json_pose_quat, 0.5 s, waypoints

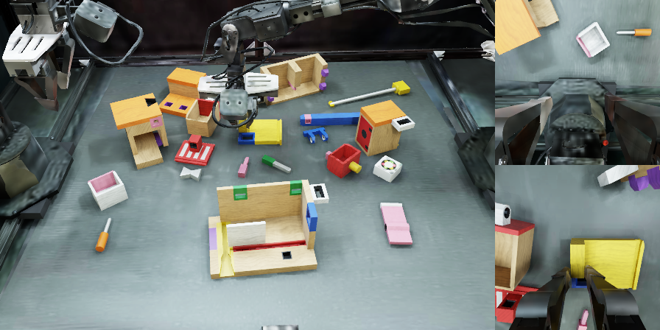R 135 40 30, 0 -2 -100, -4 -100 2, 16. L -3 319 208, 1 -1 -100, -100 0 -1, 50. Camera -562 8 586, 72 3 -70, 1 -100 -3
{"right": {"position": [0.135, 0.040, 0.030], "rotation": [0.011, 1.000, -0.021, 0.003], "gripper": 0.016}, "left": {"position": [-0.003, 0.319, 0.208], "rotation": [0.000, 0.706, -0.708, 0.004], "gripper": 0.050}}

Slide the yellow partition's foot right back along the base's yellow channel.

{"right": {"position": [0.067, 0.037, 0.130], "rotation": [-0.183, 0.983, 0.000, 0.016], "gripper": 0.000}, "left": {"position": [0.028, 0.233, 0.215], "rotation": [0.145, 0.820, -0.538, -0.128]}}
